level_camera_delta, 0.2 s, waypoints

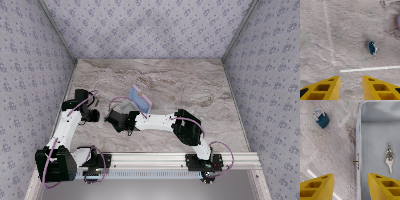R -169 864 358, -36 84 42, 76 1 64, 39. L -319 844 378, 1 97 26, 100 1 -10, 25. Camera 945, 0 86 50, 100 0 0

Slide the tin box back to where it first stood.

R512511496494502492501 L501487489509517497501
